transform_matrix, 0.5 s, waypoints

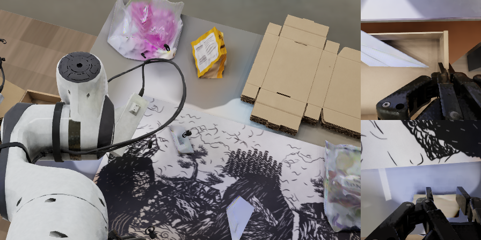R 384 250 52, 0 14 -99, -100 5 1, 38. L 312 448 -31, 0 -55 -84, -100 0 0, 5. Camera 75 -74 960, 42 14 -90, 32 -95 0
right matrix: -0.048 -0.999 0.001 0.384 -0.989 0.048 0.140 0.250 -0.139 0.005 -0.990 0.052; gripper: 0.038
left matrix: -0.002 -1.000 0.000 0.312 -0.836 0.002 -0.548 0.448 0.548 -0.001 -0.836 -0.031; gripper: 0.005

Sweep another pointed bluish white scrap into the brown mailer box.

right matrix: -0.046 -0.999 0.005 0.384 -0.990 0.046 0.137 0.252 -0.137 0.001 -0.991 0.051
left matrix: -0.003 -1.000 0.000 0.312 -0.836 0.002 -0.548 0.448 0.548 -0.001 -0.836 -0.031; gripper: 0.000
